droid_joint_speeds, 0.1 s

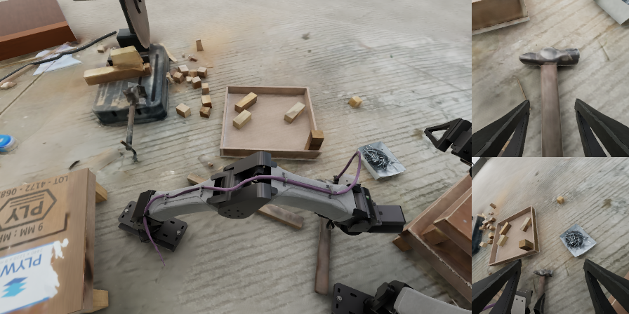R joints -17 73 70 -41 -33 1, 358 -323 302, 74 34 -59, 12 -92 -38, 79. L joints -73 148 127 -59 -37 -73, 246 -172 58, 62 3 -79, 5 -100 0, 56. Camera -118 7 701, 53 20 -82, 36 -93 1

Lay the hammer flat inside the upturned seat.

[0.00, 0.00, 0.00, 0.00, 0.00, 0.00, 0.12, 0.00, 0.02, 0.03, -0.03, -0.01, 0.03, 0.37]
